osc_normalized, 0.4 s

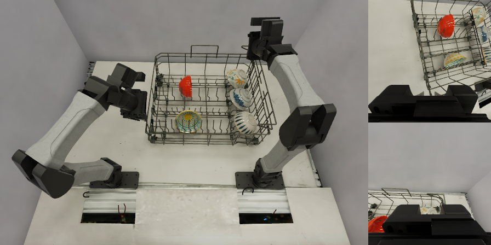R 469 -264 267, 85 3 -52, 3 -100 1, 12. L 181 174 209, 35 -28 -89, -21 -95 22, 28. Camera -193 15 858, 49 0 -87, 0 -100 0

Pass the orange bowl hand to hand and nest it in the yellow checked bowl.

[0.000, 0.000, 0.000, 0.000, 0.000, 0.000, 0.68, 0.055, -0.219, -0.031, 0.229, -0.200, -0.351, 0.18]
